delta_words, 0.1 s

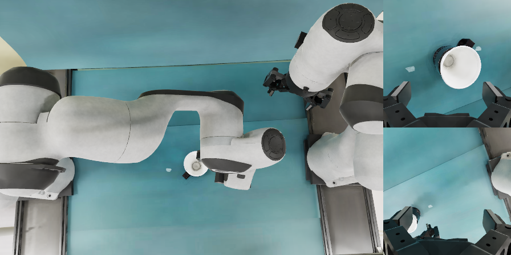R 238 780 268, 1 100 -2, 92 -2 -39, 85. L 71 1011 150, -32 95 3, -94 -32 14, 85. Camera 1180, 0 97 24, 100 0 0

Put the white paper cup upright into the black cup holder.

done
